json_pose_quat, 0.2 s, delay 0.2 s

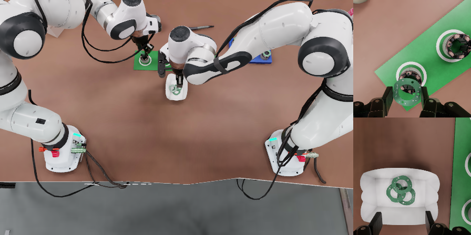R 291 -13 102, 1 1 -100, 100 4 1, 64. L 454 173 97, 6 0 -100, -62 -79 -4, 40. Camera -238 3 1142, 31 -1 -95, 2 -100 1
{"right": {"position": [0.291, -0.013, 0.102], "rotation": [0.001, -0.693, -0.721, -0.008], "gripper": 0.064}, "left": {"position": [0.454, 0.173, 0.097], "rotation": [0.011, -0.944, 0.328, -0.027], "gripper": 0.040}}

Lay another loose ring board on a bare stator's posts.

{"right": {"position": [0.286, 0.024, 0.072], "rotation": [-0.002, -0.688, -0.726, 0.002]}, "left": {"position": [0.451, 0.175, 0.074], "rotation": [0.006, -0.946, 0.324, -0.011], "gripper": 0.029}}
